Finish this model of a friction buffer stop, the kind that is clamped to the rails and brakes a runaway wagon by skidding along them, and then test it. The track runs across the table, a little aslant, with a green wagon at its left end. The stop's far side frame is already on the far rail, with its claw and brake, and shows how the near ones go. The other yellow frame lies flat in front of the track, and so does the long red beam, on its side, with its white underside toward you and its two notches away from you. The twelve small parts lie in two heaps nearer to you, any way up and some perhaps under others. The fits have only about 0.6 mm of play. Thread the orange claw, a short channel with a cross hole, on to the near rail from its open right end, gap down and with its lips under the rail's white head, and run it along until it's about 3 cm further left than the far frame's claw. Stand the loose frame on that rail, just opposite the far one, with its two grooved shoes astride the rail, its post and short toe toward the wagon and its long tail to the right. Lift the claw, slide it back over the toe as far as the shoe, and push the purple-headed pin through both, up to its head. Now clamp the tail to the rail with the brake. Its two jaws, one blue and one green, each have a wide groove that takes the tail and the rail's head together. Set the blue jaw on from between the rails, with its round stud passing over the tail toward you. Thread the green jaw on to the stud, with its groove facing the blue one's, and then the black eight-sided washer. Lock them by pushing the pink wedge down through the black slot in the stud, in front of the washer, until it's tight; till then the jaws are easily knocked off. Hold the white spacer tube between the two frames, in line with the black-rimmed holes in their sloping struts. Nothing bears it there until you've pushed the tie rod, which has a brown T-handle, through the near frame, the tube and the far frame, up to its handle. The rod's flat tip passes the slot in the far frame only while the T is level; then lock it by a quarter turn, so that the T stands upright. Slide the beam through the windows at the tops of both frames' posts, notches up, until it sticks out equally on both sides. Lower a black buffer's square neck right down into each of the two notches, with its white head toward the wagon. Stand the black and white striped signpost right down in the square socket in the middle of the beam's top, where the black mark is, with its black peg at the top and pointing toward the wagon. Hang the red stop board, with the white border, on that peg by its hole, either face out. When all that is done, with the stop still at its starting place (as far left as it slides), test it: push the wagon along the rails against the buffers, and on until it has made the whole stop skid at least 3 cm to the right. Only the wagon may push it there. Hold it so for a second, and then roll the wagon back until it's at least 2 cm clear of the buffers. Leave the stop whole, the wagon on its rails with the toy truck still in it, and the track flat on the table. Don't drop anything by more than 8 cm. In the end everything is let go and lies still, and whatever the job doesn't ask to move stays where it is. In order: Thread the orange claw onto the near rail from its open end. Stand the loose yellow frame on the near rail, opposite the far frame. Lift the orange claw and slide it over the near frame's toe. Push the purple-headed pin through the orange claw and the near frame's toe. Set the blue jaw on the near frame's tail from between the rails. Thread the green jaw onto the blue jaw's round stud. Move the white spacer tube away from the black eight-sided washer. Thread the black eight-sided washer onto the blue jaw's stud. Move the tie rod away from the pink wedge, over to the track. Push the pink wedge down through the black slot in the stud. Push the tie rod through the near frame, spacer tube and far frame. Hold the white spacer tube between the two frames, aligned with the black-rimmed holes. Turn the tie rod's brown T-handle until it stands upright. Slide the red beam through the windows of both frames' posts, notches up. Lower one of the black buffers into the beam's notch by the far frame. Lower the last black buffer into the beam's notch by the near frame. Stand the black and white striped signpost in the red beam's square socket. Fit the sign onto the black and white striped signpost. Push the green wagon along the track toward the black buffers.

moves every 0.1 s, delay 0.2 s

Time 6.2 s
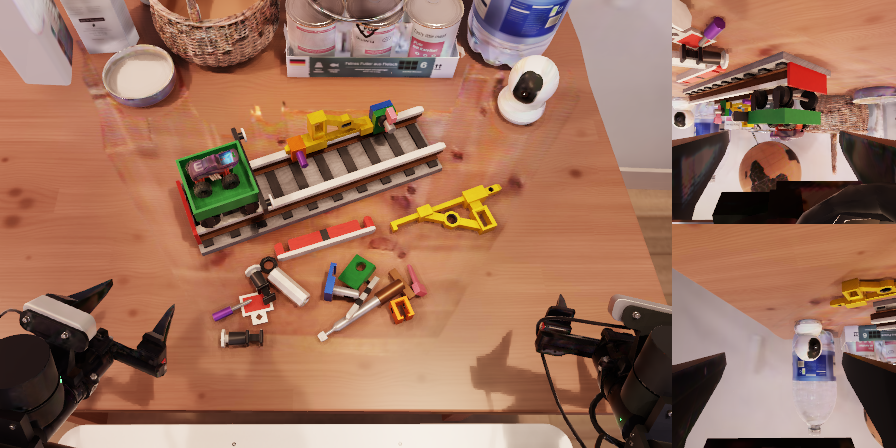C564 R585662304517557580402500520087 L443668308535543583407502537087

R499499501 L527503499482490492500
L530504499482489494500
L532505499482488495500
L521503499489490496500
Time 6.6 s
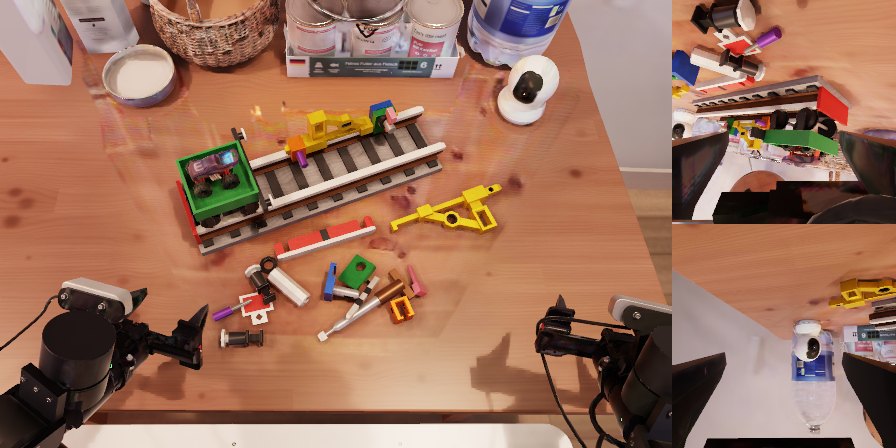C564 R584662304516557580402500520087 L455669307533559573406518528087

L520504499490490497460
L527505499488490499460
L527505499489491499467
L527505499491490501487
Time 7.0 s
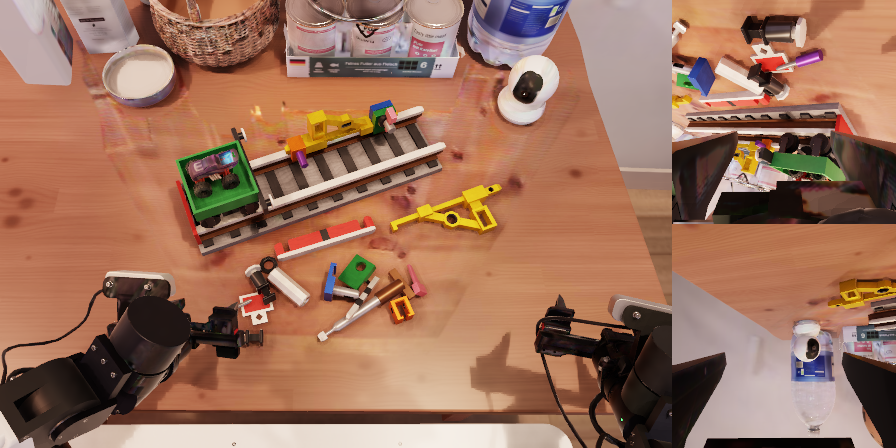C564 R584662304516558580402500520087 L465671306528571565404525514063

L530506499491489502500
L532508498490489503500
L531508498492489504500
L531508498493489506500
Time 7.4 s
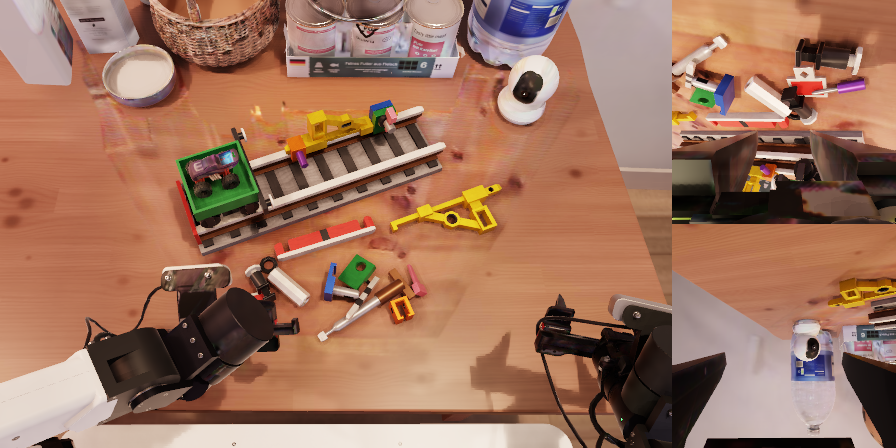C564 R584662304516557580402499520087 L478674305520580557403524500041

L531508498494489507500
L517506499496492505500
L516506499498492506500
L524507500499492508500
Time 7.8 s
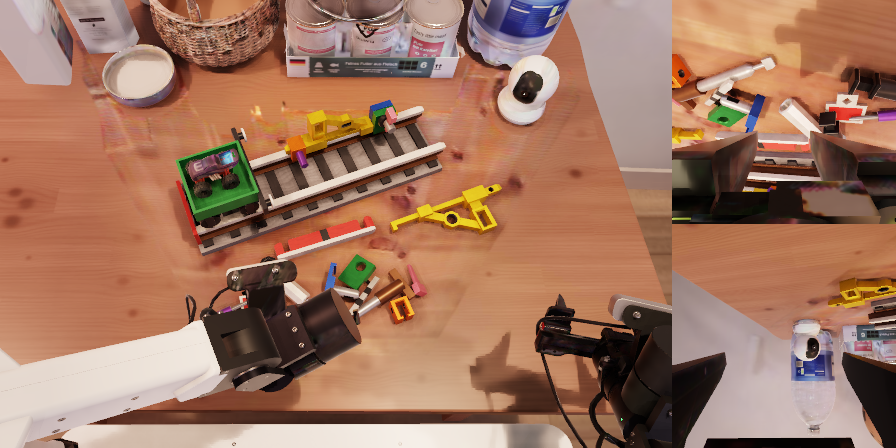C564 R584662304516557580402499520087 L493677304510586551403519487041

L531509499499491509500
L516506499499493507500
L515506500502494507500
L523507501503493509500
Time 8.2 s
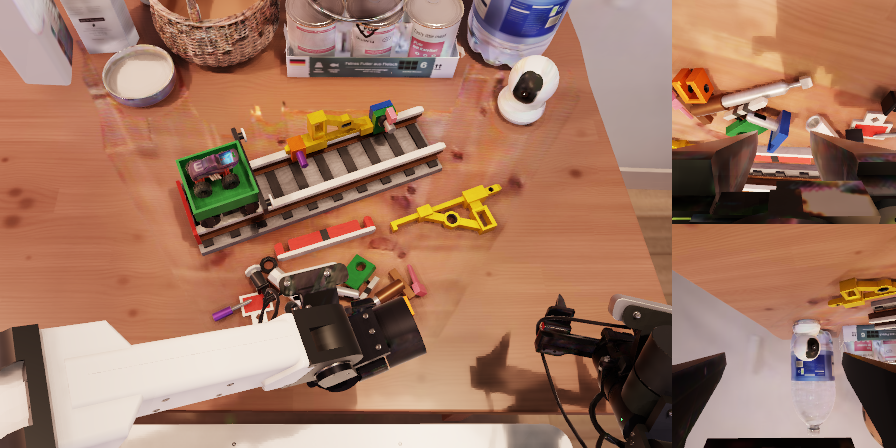C564 R584662304516557580402499520087 L504680303500587549403512478041

L529510500504492511500
L514507499503495509500
L513508501506495509500
L521508504508495509500
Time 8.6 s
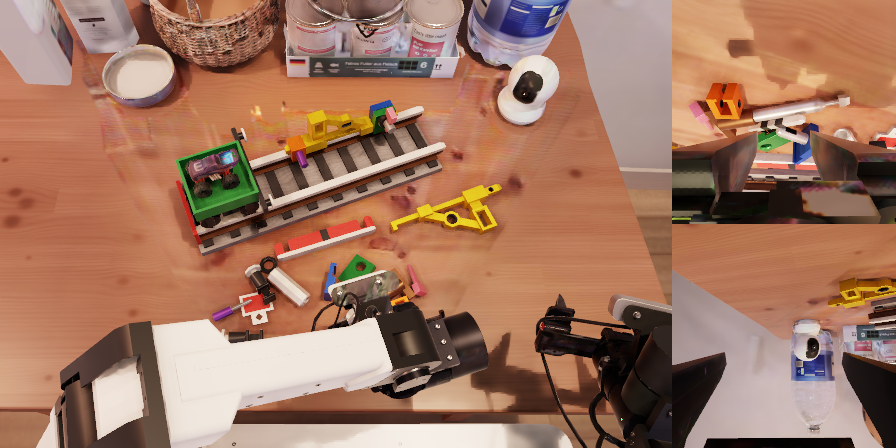C564 R584662304516557580402500520087 L515683303490586551404506471041

L521511504508495510500
L511507501506497508500
L505506504507498507500
L506507507508499507500
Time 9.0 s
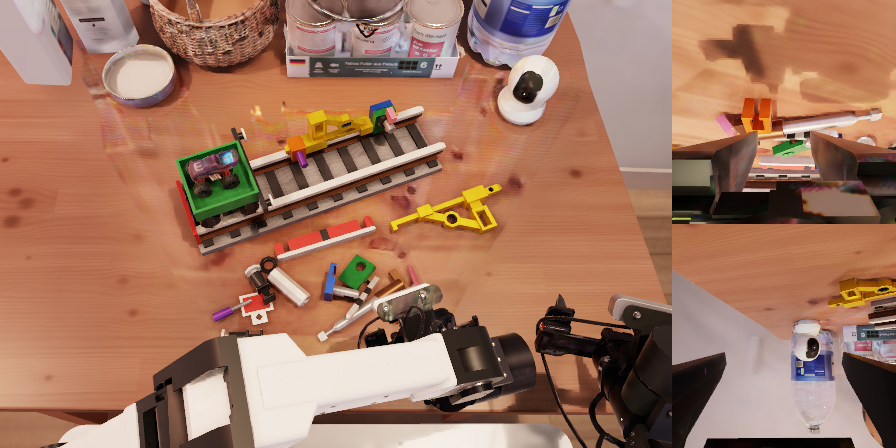C564 R584662304516557580402500520087 L525686304482581556406502466041

L506509507508499507500
L503508505507499506500
L501505504506500506500
R498500500 L499505505504500505500
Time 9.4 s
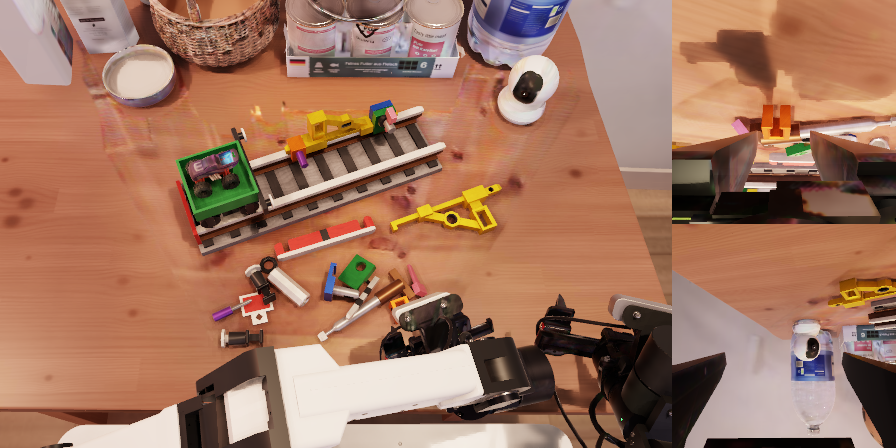C564 R585662304516557580402500520087 L529688305478575562407502464041

R495499501 L498508505503500504500
R492499501501497503500 L497508503502500504500
R492499501501497503500 L497507503502500503500
R491499501501496503500 L497506502501500503500
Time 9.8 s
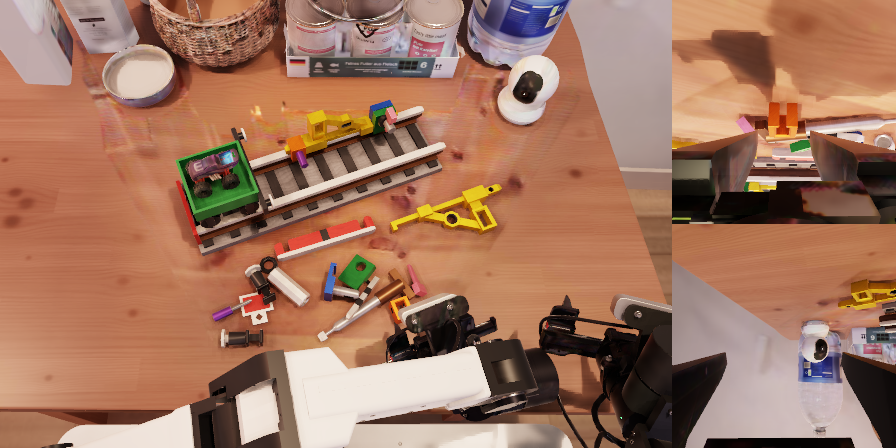C564 R587662303521558579403503523086 L530689307476572565407502464041

R491500501501496503500 L497506502501501503500
R491500501501496503500 L497506502501501503500
R492500501500496503500 L498506502501501503500
R492500501500496503500 L498505501
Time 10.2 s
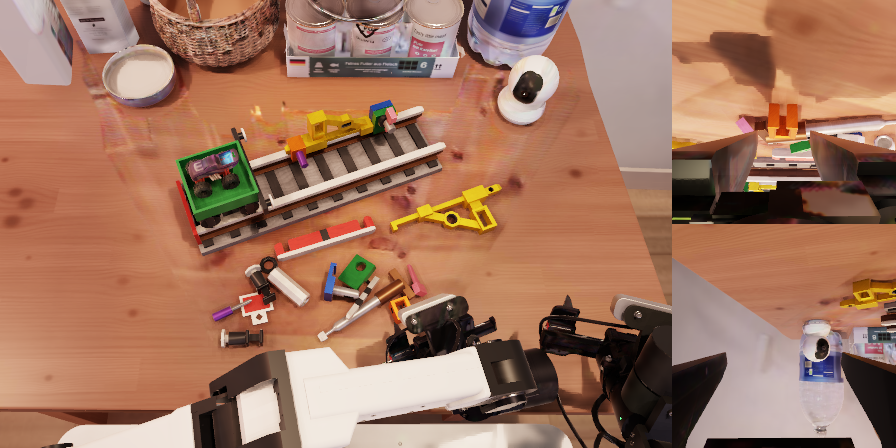C564 R587662303521557579403503523085 L530689307476572565407502464041

L498502500
R511502498498506496500 L498497500
R510502498499506496500 L499497500
R507501499499504498500 L499497500
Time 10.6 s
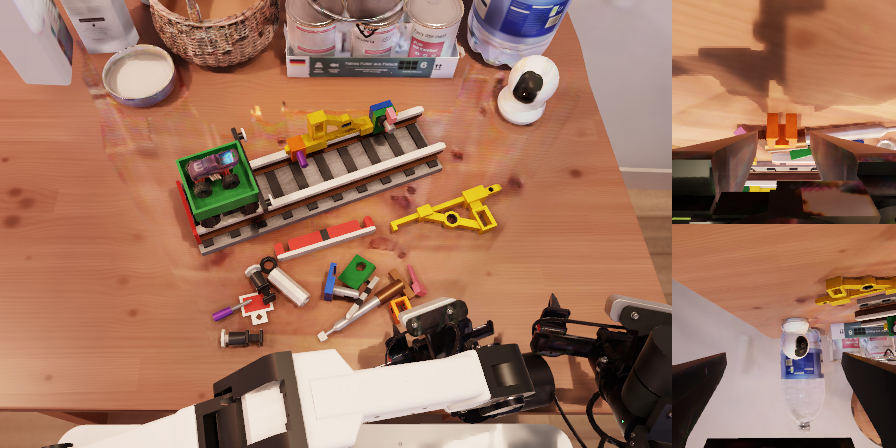C564 R582661304512557581401497516086 L530691307475571566406500465041

R504501499 L499497500
R502501500 L500498500
hold
hold
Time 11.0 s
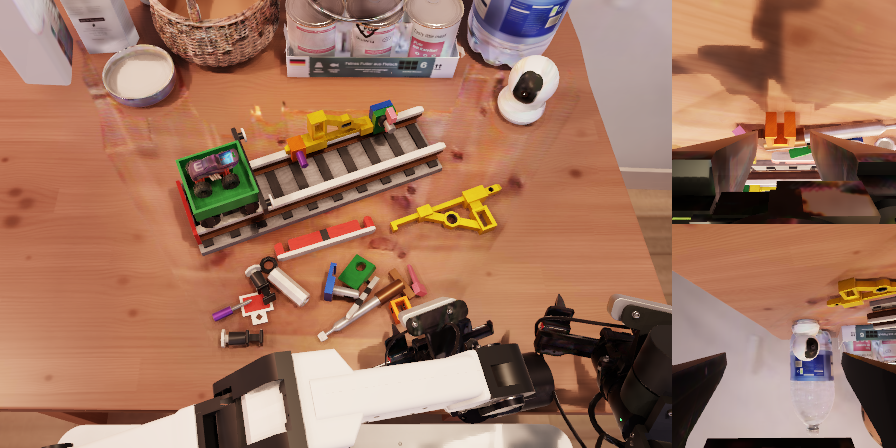C564 R584662304516557580402500520086 L530691307475571566406499465041

hold
hold
R508499499501504500500
R515499497501508500500
R522499496501511500500
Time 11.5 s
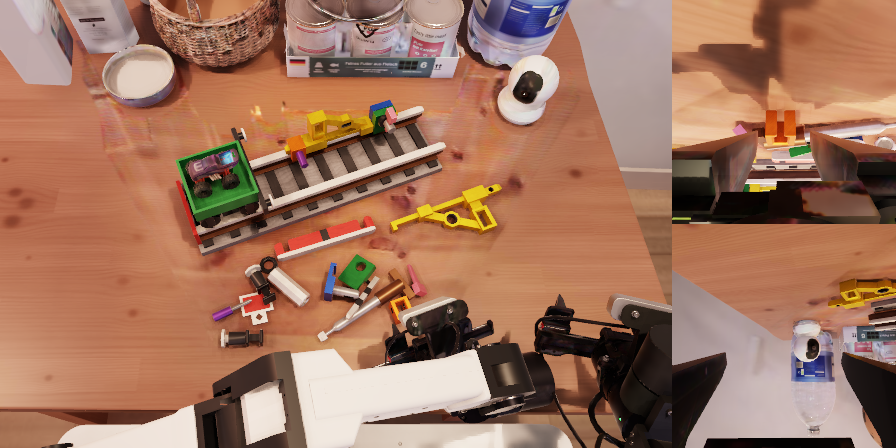C564 R585662304517558580402500521086 L530691307475571566406499465041

R524500496500512500500
R521500496500510500500
R516500497500507500500
R512499498501505499500
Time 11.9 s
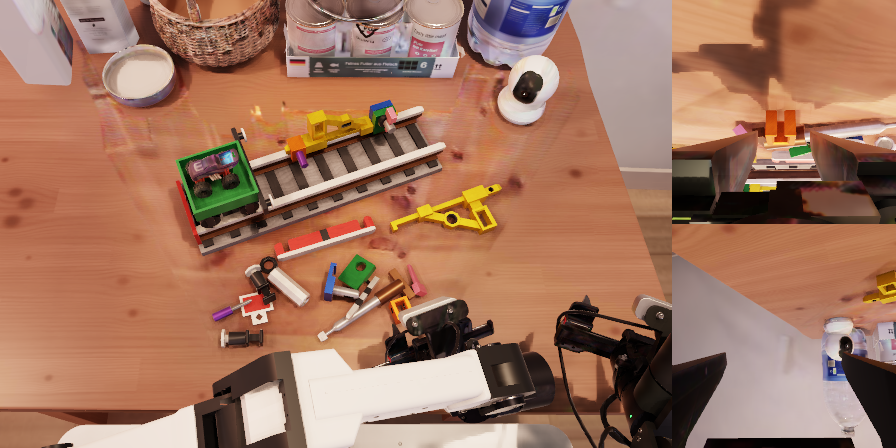C564 R593662302529558576407500536086 L530691307475571566406499465041

R510499499501504499500
R509499499500503499500
R507500499500503500500
R506500500500503500500
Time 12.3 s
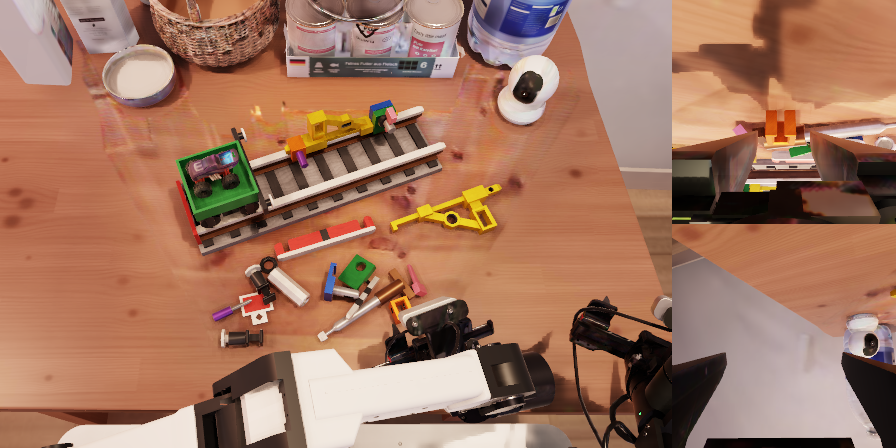C564 R598661300536557574410500544086 L530691307475571566406499465041

R507499500501504500500
R508499499501505500500
R505499499500503500500
R502500500
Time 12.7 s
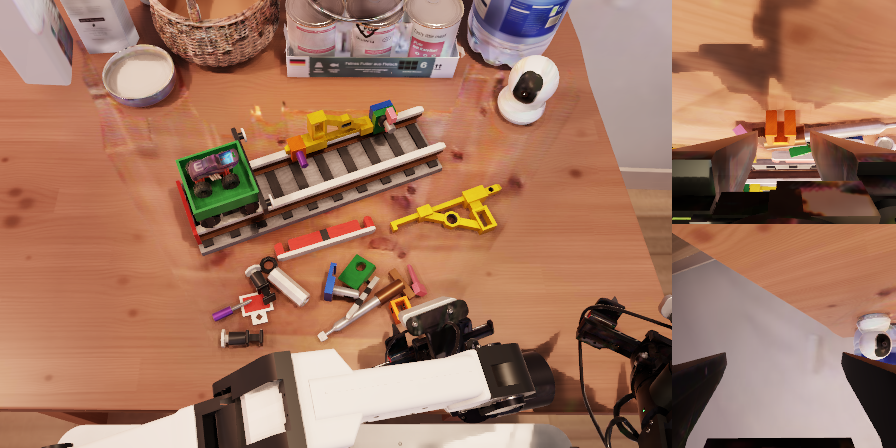C564 R600661300539557572412500547086 L530691307475571566406499465041

hold
hold
hold
L499503506
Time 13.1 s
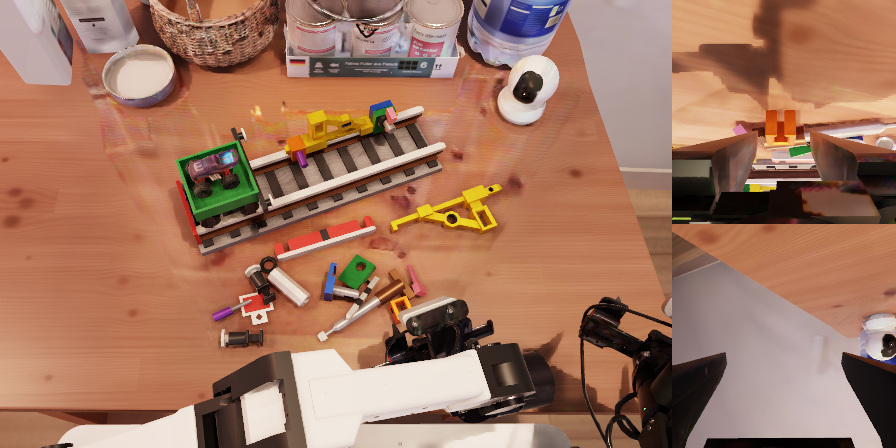C564 R601662300540558571413500549086 L530691307475571566406499465041

L497507513501499500500
L497509514
L497509511
L498510508
L499509506
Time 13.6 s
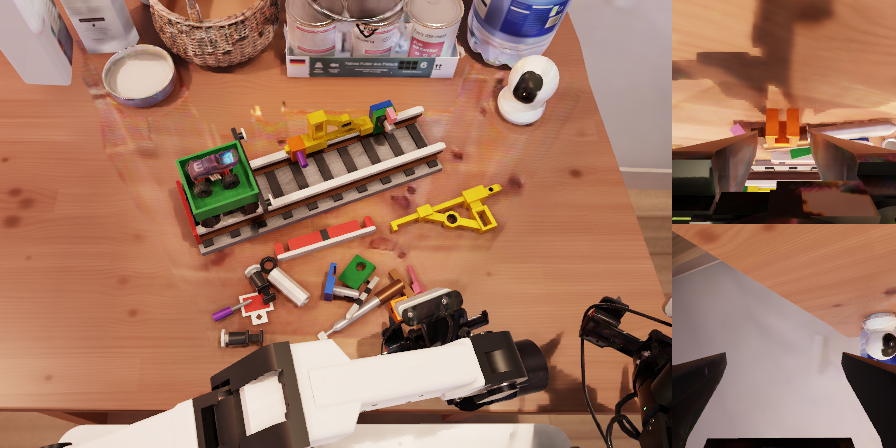C564 R601662300540557571413500549086 L528693311474570566407500464041

L500505504500500499472
L500502502500500499472
L500501501500500500485
L501501500500500500488
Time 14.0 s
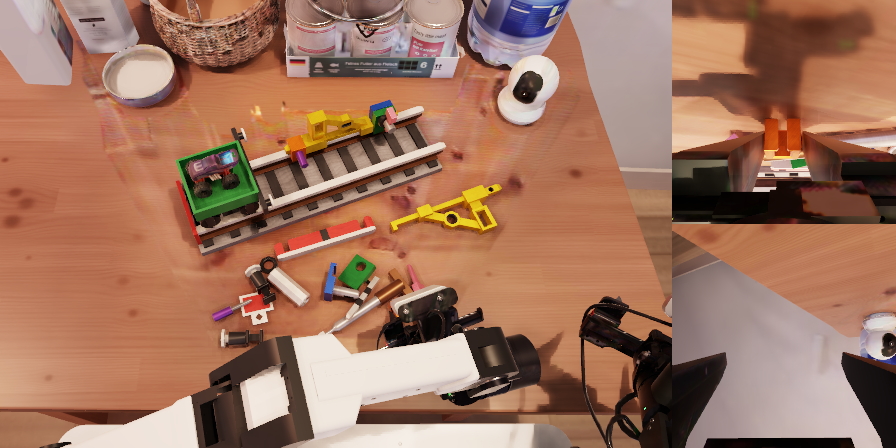C564 R601662300540557571413500549086 L528695312474570566407500464027

L501501500500500500488
L500501500500500500488
L500494500
L500487500
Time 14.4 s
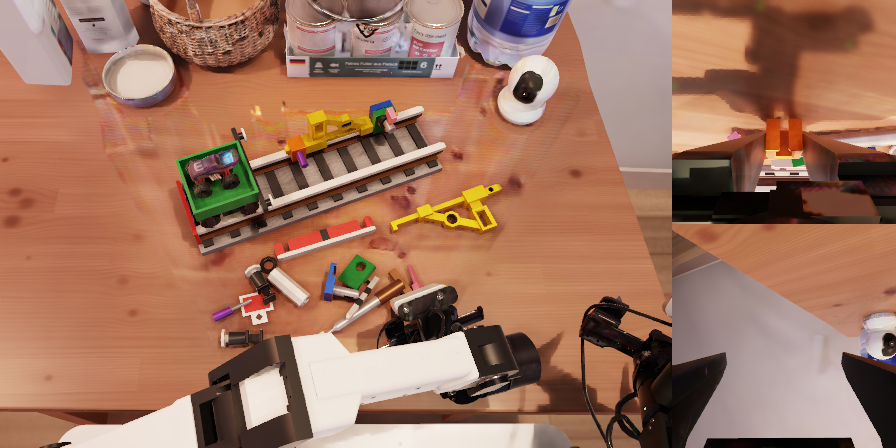C564 R601662300540557571413500549086 L528695313474570566407500464026

L499480500
L499477500
L500480500
L499485499
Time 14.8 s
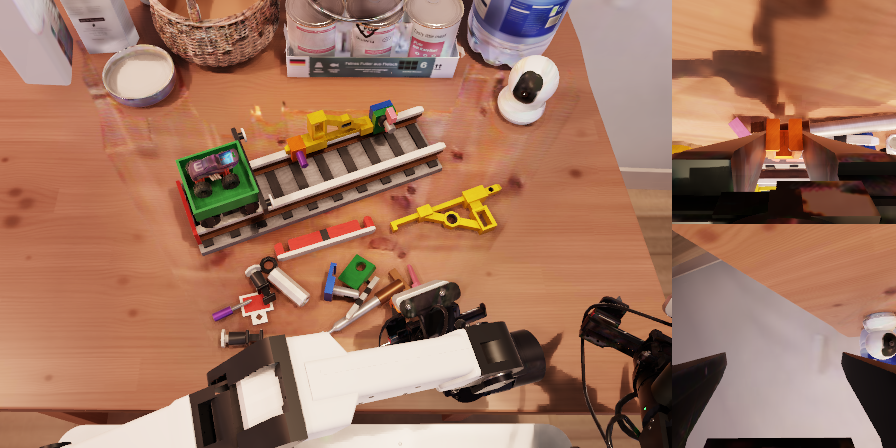C564 R601661300540557571413500549086 L528691313474570566407500464026

L499491499
L499495500
L500497500
L500498500
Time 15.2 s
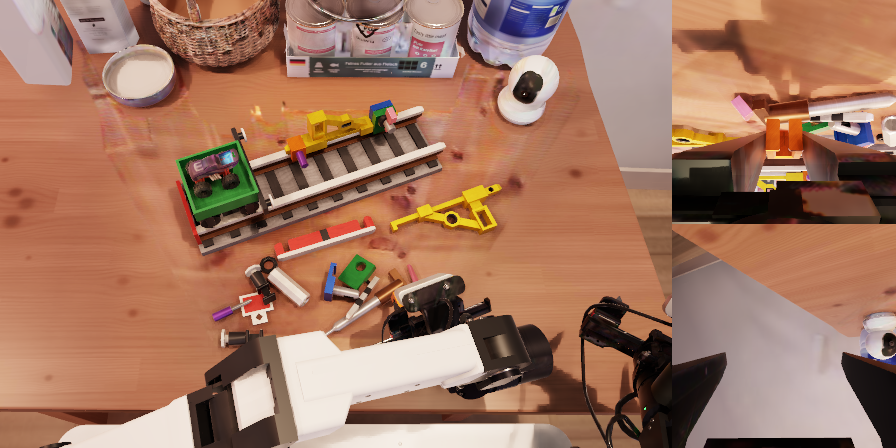C564 R601661300540557571413500549086 L528686313474570566407500464026

L500498500
L500498500
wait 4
R493500503499496502500 L496495502499501496490
R486500506498492505500 L492491504499502493490
R475503508497486509500 L487489509499505485490
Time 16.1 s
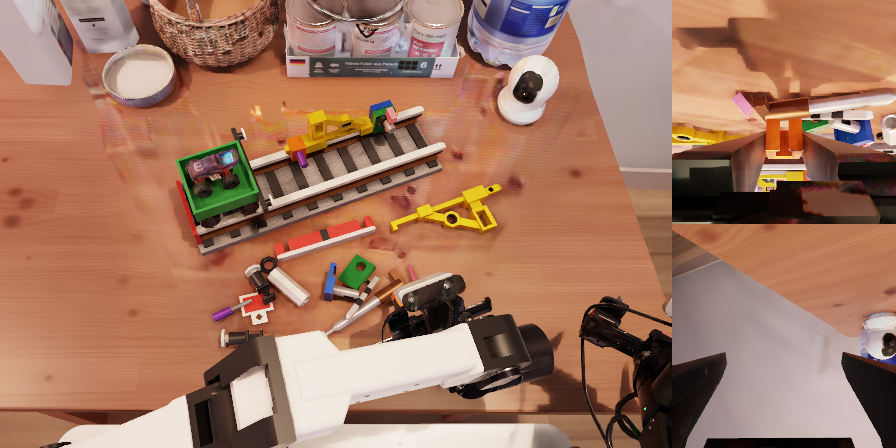C564 R601661300540557571413500549086 L527685313474570566407500464026

R469505509495483511500 L482493512500507481490
R464505511494482512500 L481495515502509478490
R461505512494482511500 L481495516504510478490
R460505512494483512460 L482495515507511480490
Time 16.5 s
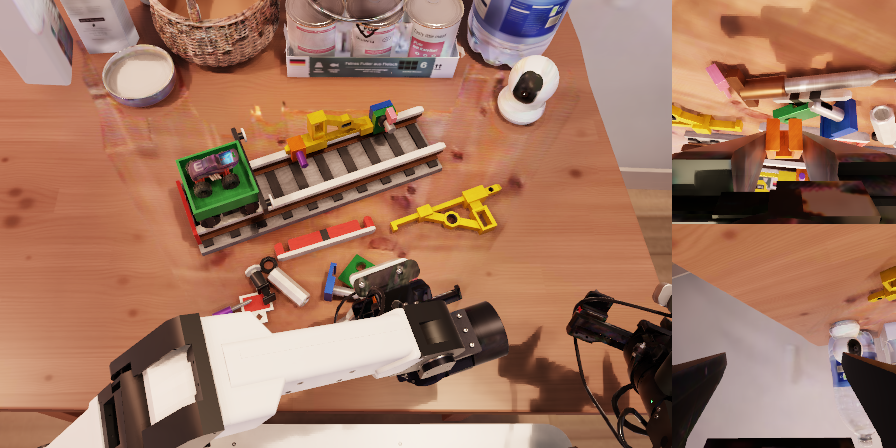C564 R593662304522564574407492535086 L518682316489574566406514469026

R460505511494484512460 L483493515509511481490
R473503506496490508464 L494494511507508487490
R473502507495491508483 L496492510509508488490
R467503510494488509494 L488493510511509488490
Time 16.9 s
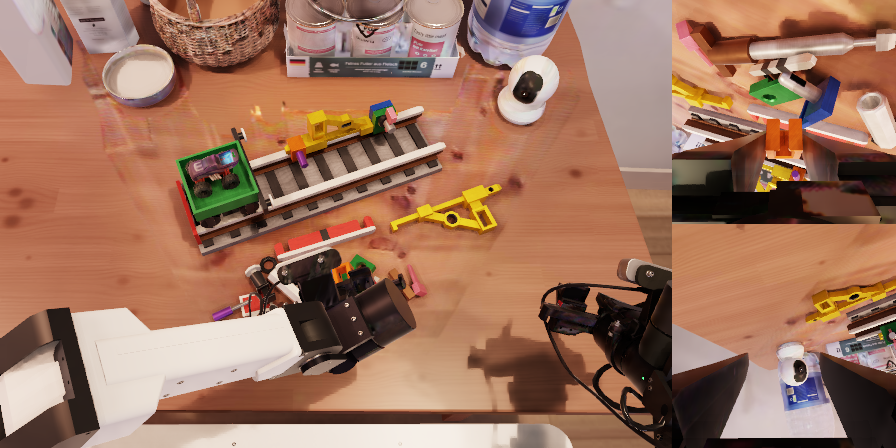C564 R580663309498570571403481516047 L507681321512570571409536480026

R472503507495490508500 L491492510509508489490
R471502507495490508500 L495489511511507489490
R466502510494489509500 L493491509513508489490
R470502508495490508500 L494492507512507491490
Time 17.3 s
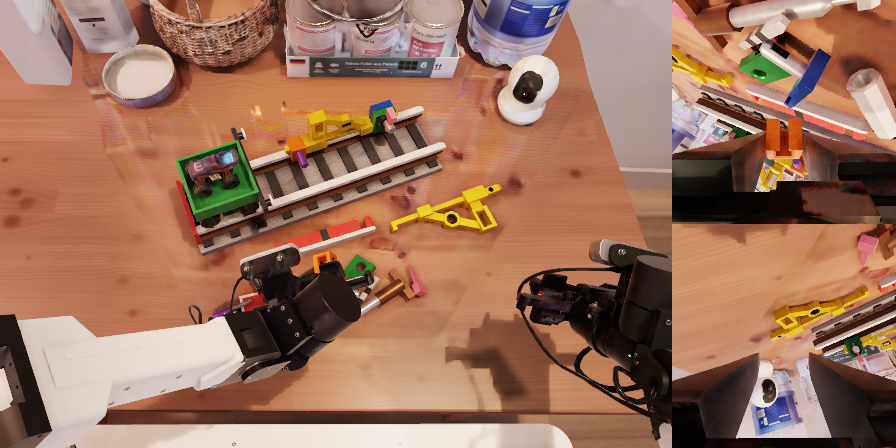C564 R570664312482574565404472505036 L501680324525560576412547491026

R470501508495490508500 L499489507511506492490
R466501510494489509500 L500489506511505492490
R469501508495490508500 L501491504509505493490
R469501508494490508500 L503491503506503495490
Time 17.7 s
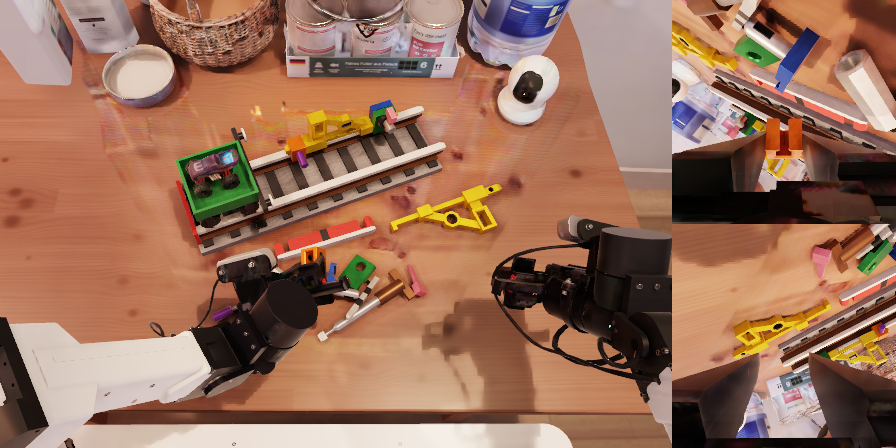C564 R558665317467576556407463496036 L496680326534548581416555503026

R465502509492489509500 L505493501503503497490
R469502507493490508500 L505496500502502498490
R469502506493490508500 L504496500
R465502508492489508500 L504496501
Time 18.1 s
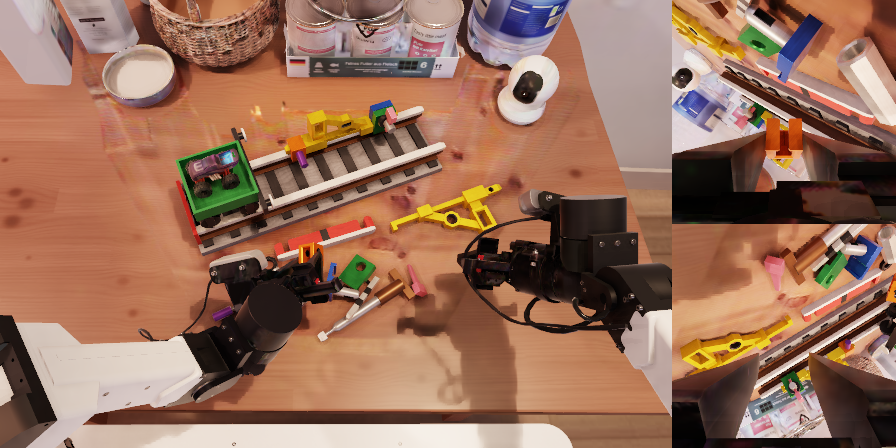C564 R547666321453576544412453488036 L496678327537543582419558507026

R469502506493491507500 L504496500
R469502505492491507500 L503497500
R465503507490489508500 L502499500
R470504504491490507500
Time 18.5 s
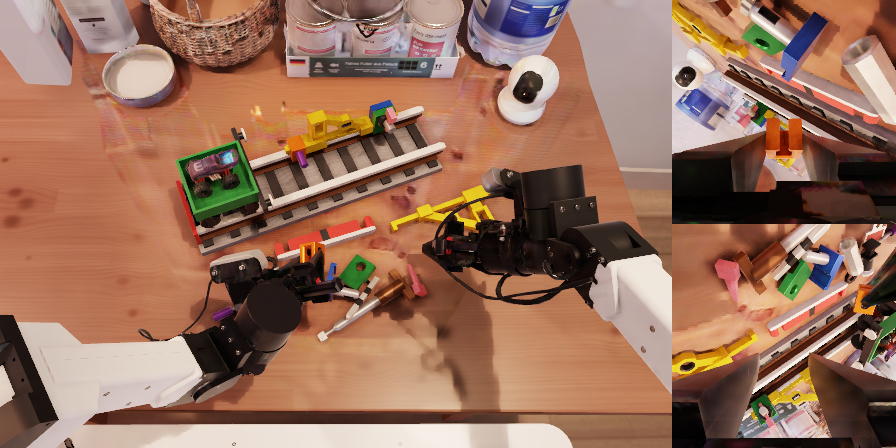C564 R535667325442575532419445483036 L496678327539541583419558508026

R470504502490490507500
R466504503488489507500
R471504501490491506500
R472505499489491506500
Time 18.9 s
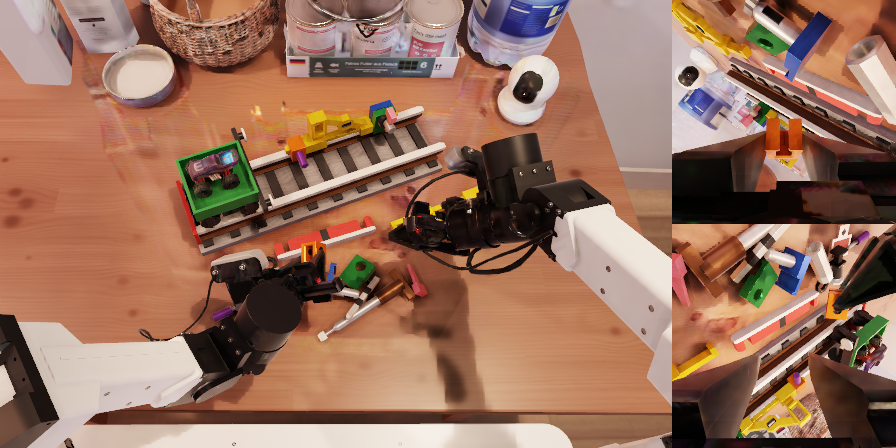C564 R524668330433572517426436480036 L497678327539541582420559509026

R471505501488490506500
R473506499489491506500
R478506496490492505500
R481505496492493504500
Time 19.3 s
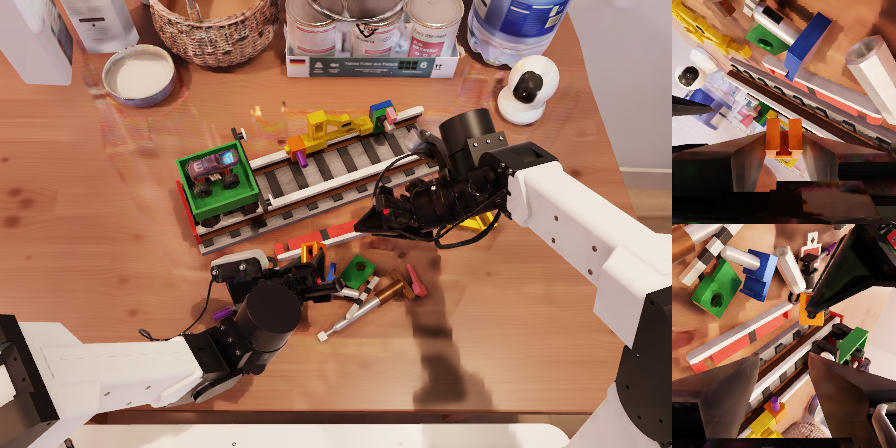C564 R513670333427568501433428481036 L497678327539541582420559509026

R484505495492493503500
R487505495493494503500
R490505495494495502500
R493503495496497502500
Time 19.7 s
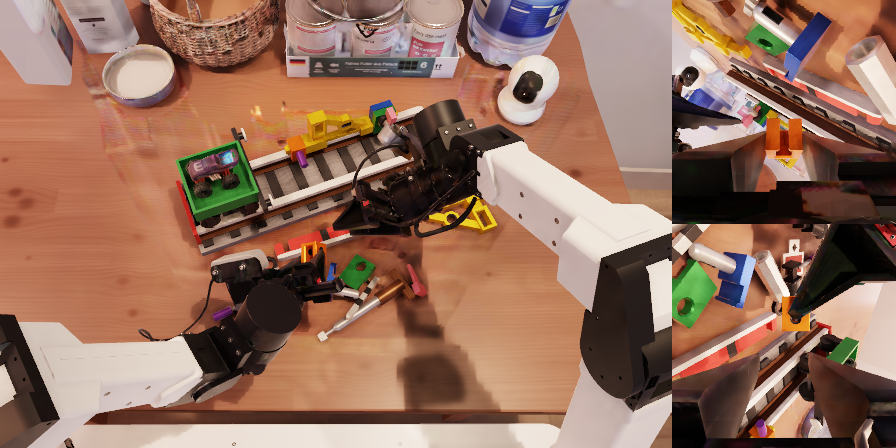C564 R506672334424564490438424482036 L497678327539541582420559509026

R494503494497498501500
R493504495
R492506495
R492507496
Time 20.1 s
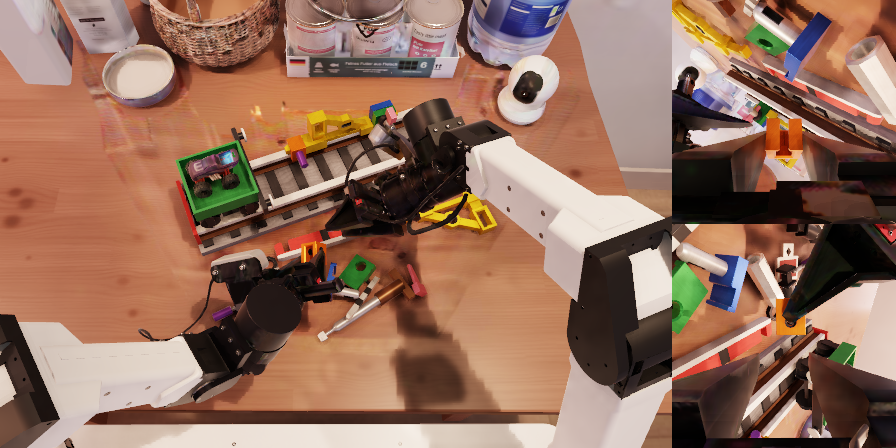C564 R504672333424563486439423483036 L497678327539541582420559509026

R495505497
R497504496
R499504496
R499504496
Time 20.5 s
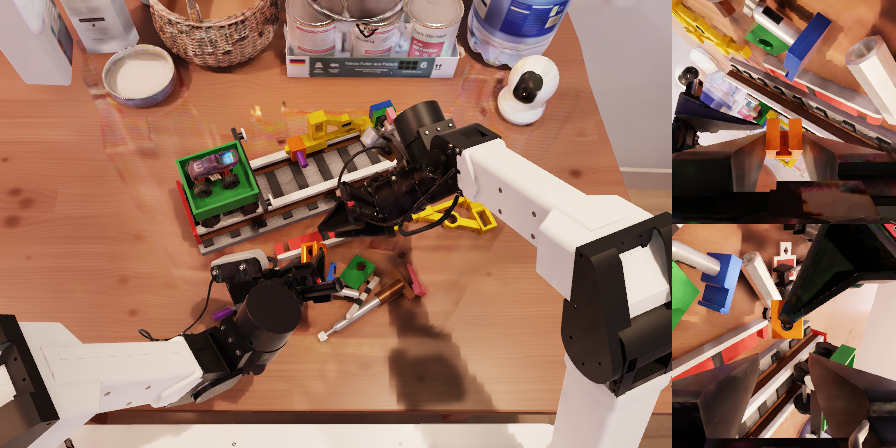C564 R501673333423563486439422483036 L497678327539541582420559509026

R499504496
R499504496
R500502496
R500501497
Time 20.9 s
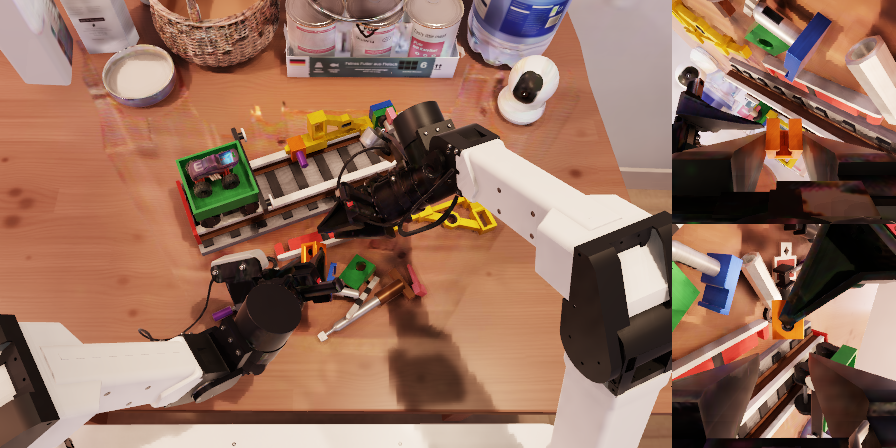C564 R501674333423563486439422483036 L497678327539541582420559509026

R500501498
hold
hold
hold
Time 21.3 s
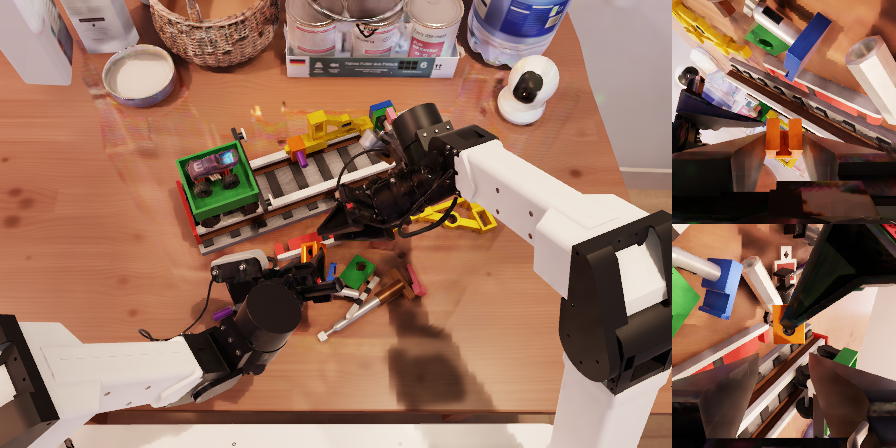C564 R501674332423563485439422484036 L497678327539541582420559509026

hold
R495502498501499500500
R490504497502499499500
R488506497
R491507500
R493508502
R493507502
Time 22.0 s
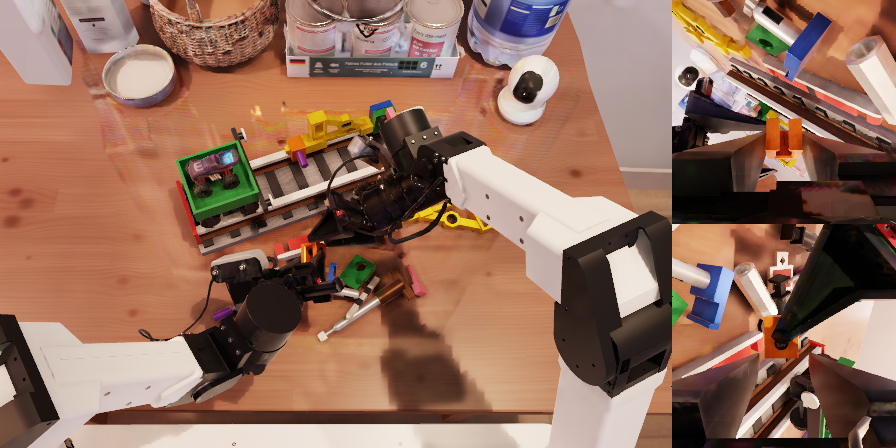C564 R498675330424563484440422482036 L497678327539541582420559509026

R496505502501501499475
R499502503501501499475
R501501503500501499487
R500501502500501499489
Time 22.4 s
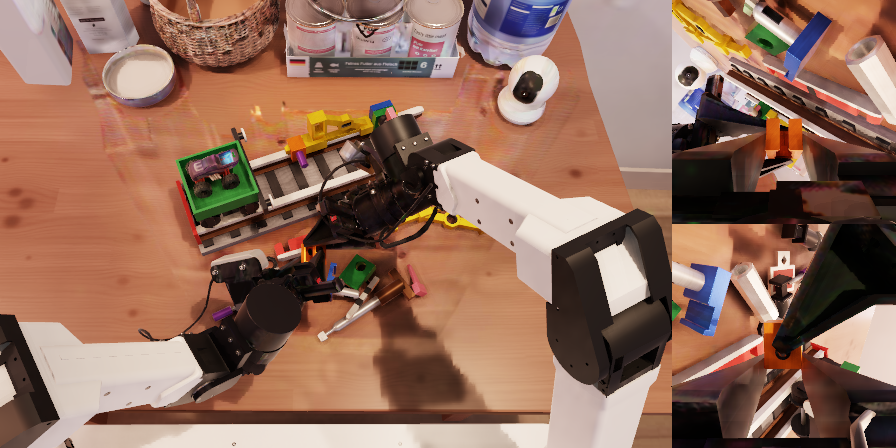C564 R495677330424563484440422482024 L497678327539541583420559509026

R500500503500501499489
R501500503501501499489
R501500502 L500499500500500500514
R501500502 L500500500500500500509
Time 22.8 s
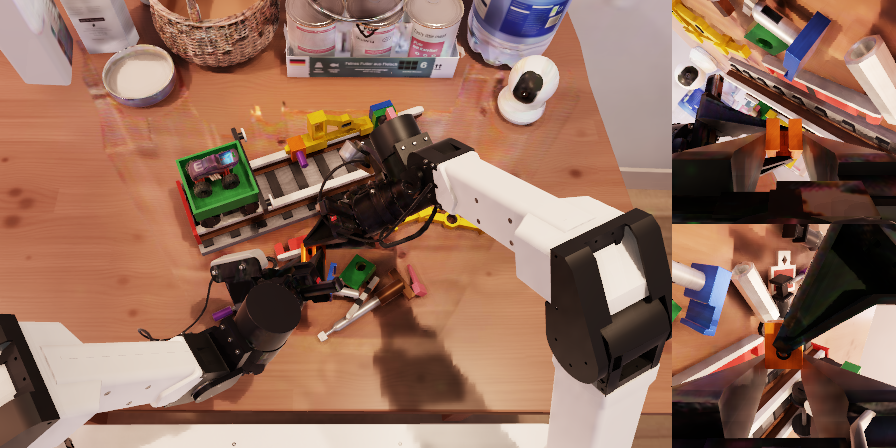C564 R495678330424563484440422482023 L497678327539541583420559509026

L500500500500500500505
hold
hold
hold
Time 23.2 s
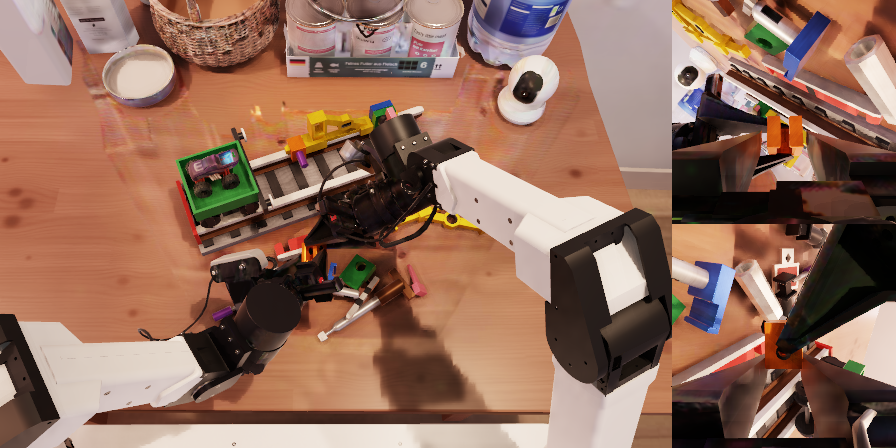C564 R496678331425564485438423482023 L497678327539541582420559509035

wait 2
L498497495
L496495491
L495496490
L495498492
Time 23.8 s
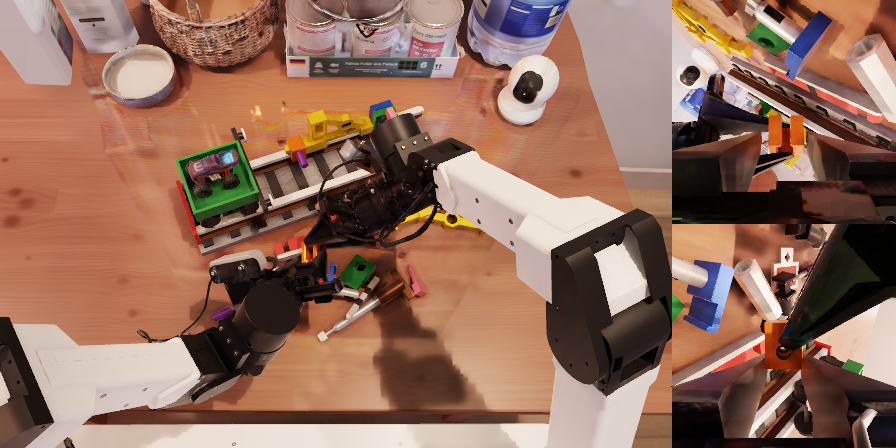C564 R496678331425564485438423482023 L496677326540540582420559510035

L496500495
L496500496
L496499495
L495498494
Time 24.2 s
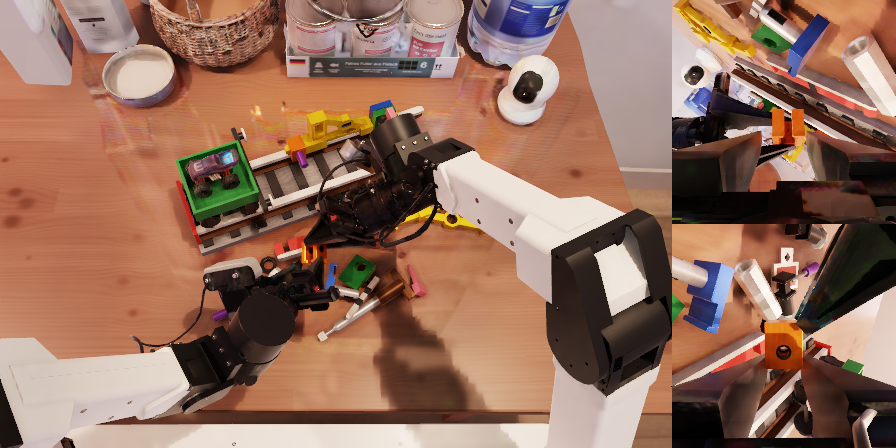C564 R496678331425564485438423482023 L495675323540540582420559510035

L495498493
L496500495
L498500498
L498501500
